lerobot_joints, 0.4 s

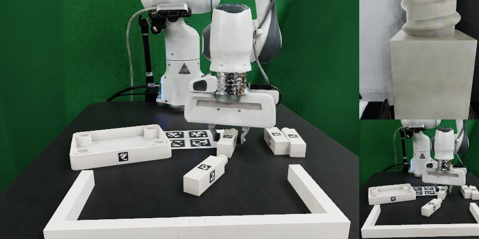R joints 16 23 -1 -156 20 179 63, 365 66 25, -1 0 -100, 40 92 0, 40. Camera 1018 -99 274, -95 8 -29, 9 100 -2
{"j1.pos": 16.1, "j2.pos": 23.4, "j3.pos": -1.4, "j4.pos": -155.6, "j5.pos": 19.9, "j6.pos": 179.3, "j7.pos": 63.0, "grip.pos": 50}

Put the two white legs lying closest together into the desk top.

{"j1.pos": 23.7, "j2.pos": 15.3, "j3.pos": -8.5, "j4.pos": -158.0, "j5.pos": 17.4, "j6.pos": 173.3, "j7.pos": 65.7, "grip.pos": 62}
